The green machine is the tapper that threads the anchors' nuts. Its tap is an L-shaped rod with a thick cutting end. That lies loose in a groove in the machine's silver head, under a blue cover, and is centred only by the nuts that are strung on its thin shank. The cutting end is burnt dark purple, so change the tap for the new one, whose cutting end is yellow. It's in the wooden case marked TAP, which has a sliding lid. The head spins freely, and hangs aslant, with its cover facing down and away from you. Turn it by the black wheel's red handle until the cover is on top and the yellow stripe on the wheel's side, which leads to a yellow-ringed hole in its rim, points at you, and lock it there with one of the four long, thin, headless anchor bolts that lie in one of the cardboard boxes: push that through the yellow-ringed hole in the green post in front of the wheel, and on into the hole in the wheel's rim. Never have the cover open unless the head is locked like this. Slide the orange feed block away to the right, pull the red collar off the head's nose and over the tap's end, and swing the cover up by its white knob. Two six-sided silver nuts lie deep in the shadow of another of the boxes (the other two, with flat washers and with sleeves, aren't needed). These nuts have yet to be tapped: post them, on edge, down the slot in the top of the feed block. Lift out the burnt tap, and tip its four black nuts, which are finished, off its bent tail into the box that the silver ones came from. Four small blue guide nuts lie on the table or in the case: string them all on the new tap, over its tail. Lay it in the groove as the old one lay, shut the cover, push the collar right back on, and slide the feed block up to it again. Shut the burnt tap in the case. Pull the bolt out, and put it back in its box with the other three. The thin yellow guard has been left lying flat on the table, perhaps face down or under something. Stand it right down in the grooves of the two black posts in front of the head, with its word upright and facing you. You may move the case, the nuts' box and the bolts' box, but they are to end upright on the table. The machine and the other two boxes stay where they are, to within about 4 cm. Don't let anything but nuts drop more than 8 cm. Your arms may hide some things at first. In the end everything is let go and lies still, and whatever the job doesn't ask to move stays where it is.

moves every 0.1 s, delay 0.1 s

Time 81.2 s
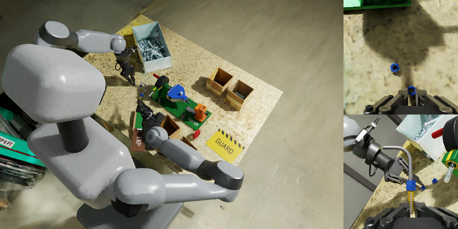C559 R458754430463531588571570505010e552707303 L443786478523595479433500426014e373663443

L500500500500500500487
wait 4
L497490503
L495481505
L498467498501501495490
L502459487502502491490
L508452472503502484490
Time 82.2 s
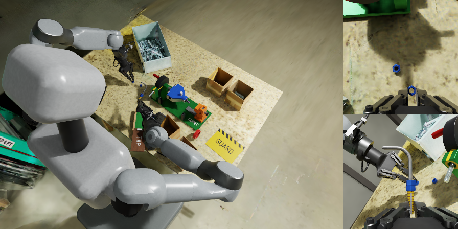C559 R458754430463531588571570505010e552707303 L442777478526594480433503426014e366660440

L515448461503504480490
L515447454503505478490
L518446455504505478490e436524466
L518446455503504477490
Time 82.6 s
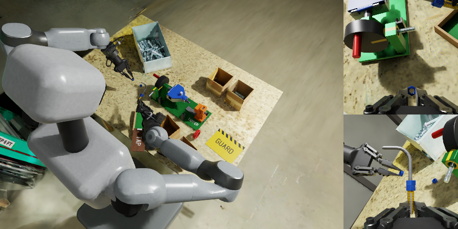C559 R458754430463531588571570505010e552707303 L447756464550585483434526430014e342661430

L519444456503504477490
L516449460504504479490
L515453463504504481490
L515473474503503487490
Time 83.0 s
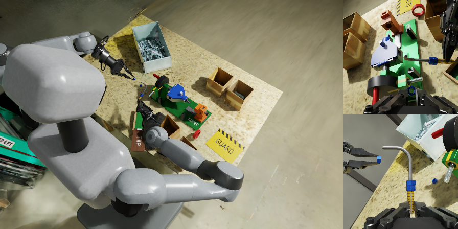C559 R458754430463531588571570505010e552707303 L453736449573567484442548435014e324674416

L516490485502502492490
L509500493500501497490
L501503496
hold
